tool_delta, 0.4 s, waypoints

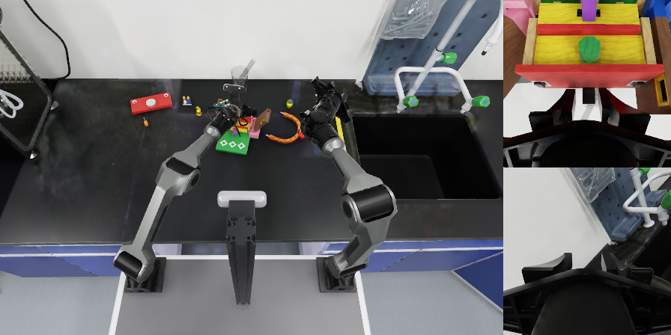R 278 709 686, 43 29 86, 69 51 -52, 40. L -35 932 813, 14 63 76, -98 0 18, 29. Camera 1038, 2 87 50, 100 -2 0

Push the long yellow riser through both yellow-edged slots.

R455538532493481534501 L501509459498502500501
